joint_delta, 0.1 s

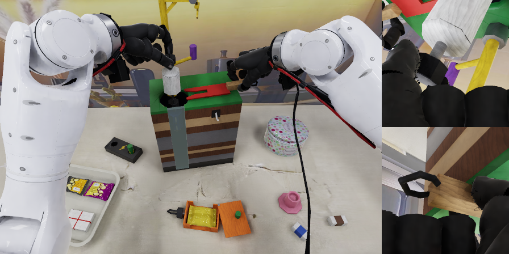R joints -40 -55 55 -85 -33 -11 50, 587 -128 290, -6 42 -90, -99 -15 0, 15, tips -26 -131 204, -15 -145 199, -30 -119 117, -5 -123 123, 0 -119 94. L joints 50 -81 -79 -103 49 15 -64, 559 43 393, 9 -80 -59, 99 12 -1, 24, tips -3 122 219, 1 151 206, -11 112 130, -3 124 111, 16 121 105. Camera 71 -10 673, 69 2 -72, -2 -100 -4

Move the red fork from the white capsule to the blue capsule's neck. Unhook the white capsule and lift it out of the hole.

R500500500500500500500485t500500500l500500500 L451498499505500523467476t500500500
